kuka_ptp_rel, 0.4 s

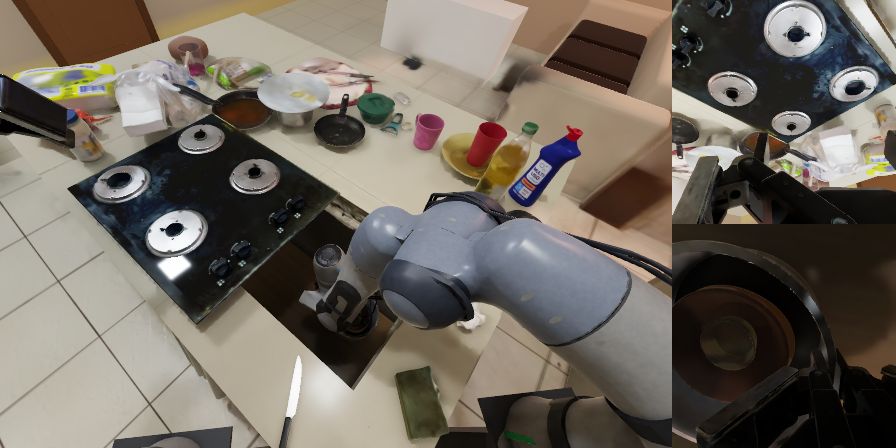R joints 44 83 -5 -89 -3 169 82, 421 0 89, 1 -9 -100, 58 81 -7, 9. L joints 5 -63 6 -158 3 126 7, 353 390 848, 51 3 -86, -2 100 2, 88. Camera 57 82 1077, 57 -10 -81, -10 -99 5

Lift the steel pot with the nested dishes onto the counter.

R: PTP_REL {A1 0.03, A2 0.03, A3 -0.01, A4 0.05, A5 0.07, A6 0.01, A7 -0.04}
R: GRIP(0.3)
L: GRIP(87.8)
